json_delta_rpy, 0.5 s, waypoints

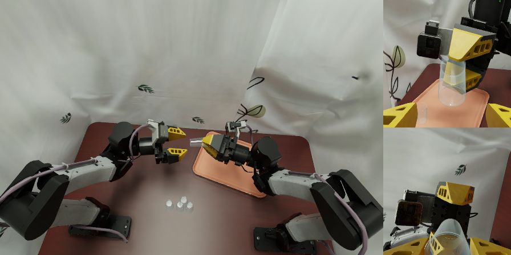R 235 -25 228, 25 97 7, 18 2 -98, 30. L 226 48 226, 18 -98 -1, -98 -18 1, 52. Camera -138 4 871, 55 3 -83, 8 -100 2

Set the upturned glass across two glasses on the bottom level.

{"right": {"position": {"x": -0.2, "y": 0.0, "z": 0.1}, "rotation": {"roll": 0.0, "pitch": -0.1, "yaw": 0.1}, "grip": 0.30}, "left": {"position": {"x": 3.1, "y": -27.0, "z": 0.4}, "rotation": {"roll": -0.1, "pitch": -0.3, "yaw": -0.1}}}
